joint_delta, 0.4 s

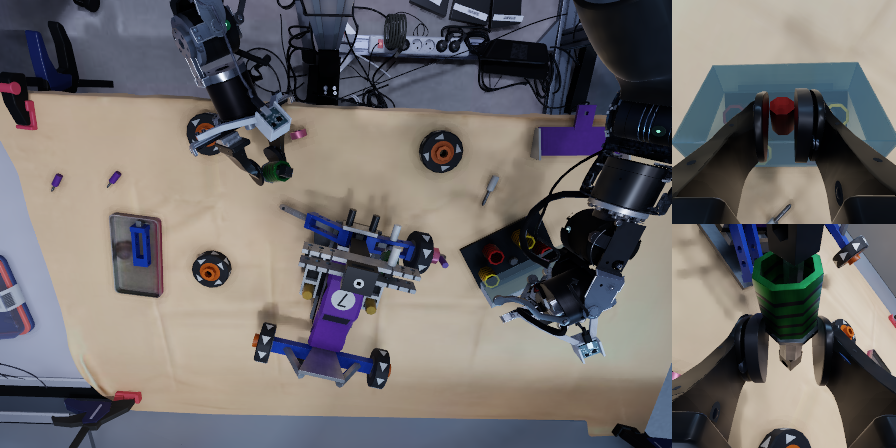R joints -34 11 -12 123 -36 9 -11, 236 -101 133, 92 27 -29, 39 -69 60, 30. L joints -47 -45 44 69 -55 43 53, 443 359 114, 52 31 -79, 52 -85 1, 16. Camera 120 12 679, 34 -2 -94, -2 100 -2

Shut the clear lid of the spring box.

R500500500500500500500470 L870641231682754512178484
